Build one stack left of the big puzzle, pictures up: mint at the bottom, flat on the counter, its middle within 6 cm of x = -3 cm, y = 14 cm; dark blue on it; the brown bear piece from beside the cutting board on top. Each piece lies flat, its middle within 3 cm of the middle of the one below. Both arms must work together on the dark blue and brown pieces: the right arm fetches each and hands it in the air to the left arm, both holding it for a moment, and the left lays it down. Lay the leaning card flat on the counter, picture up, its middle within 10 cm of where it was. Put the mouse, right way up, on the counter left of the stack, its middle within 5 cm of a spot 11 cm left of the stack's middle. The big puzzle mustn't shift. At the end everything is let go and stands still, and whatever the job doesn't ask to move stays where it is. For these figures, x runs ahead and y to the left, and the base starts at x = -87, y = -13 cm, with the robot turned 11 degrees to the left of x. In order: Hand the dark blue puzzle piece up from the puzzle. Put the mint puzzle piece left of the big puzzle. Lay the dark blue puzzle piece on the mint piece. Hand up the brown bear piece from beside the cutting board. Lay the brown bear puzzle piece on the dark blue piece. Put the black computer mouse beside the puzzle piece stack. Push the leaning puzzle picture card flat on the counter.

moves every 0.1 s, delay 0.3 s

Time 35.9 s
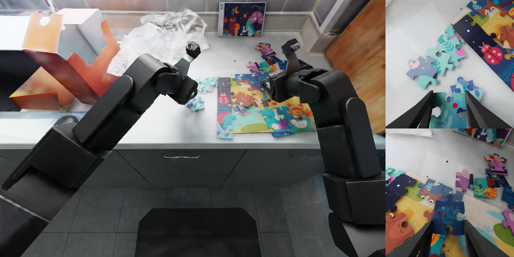C561 R552592346467562571587492548041e595593244 L495593335545578544570500429041e414582268

R489478494506489499500 L495492480502504498500e481492492
R482476491508483498500 L493496476503504498500e478492488
R483476491508482497500 L492507477502504500500
R482473492508482497500 L499514485501503499500
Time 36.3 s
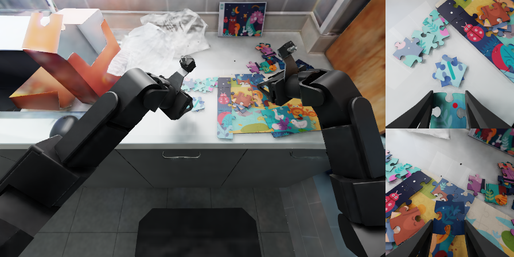C561 R548591343459561568580490559041e598591244 L493594326548577542567499426041e408583263

R482472493509482497500 L504510495
R482474492508482498500 L502510499
R483476492507482497500 L501507502
R483476493508482497500 L501504501
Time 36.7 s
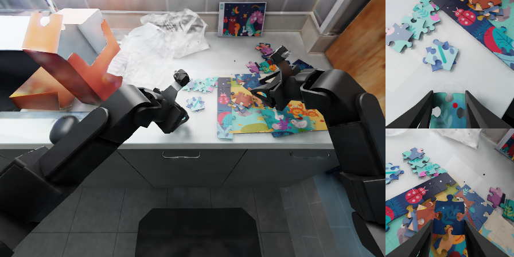C561 R540588336443559557560482578041e604586247 L491600319549577541565499424041e403582258

R484478493507482498500 L501499502
R484480492506482498500 L501497502
R484480492507483497500 L501497502
R485480493506484498500 L501497502
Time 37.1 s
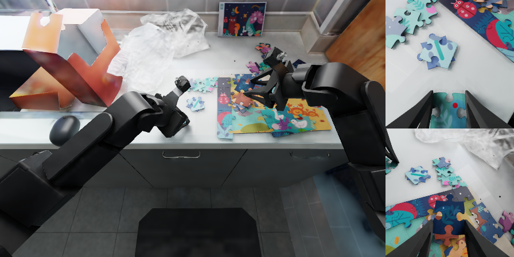C561 R533584332433559545539477589041e607582252 L490602319549577541565499424041e403583257

R490482496505489499500 L501497502
R493484499505492499500 L501497502
R492485496505491499500 L501497501
R492483497504491499500 L501497501
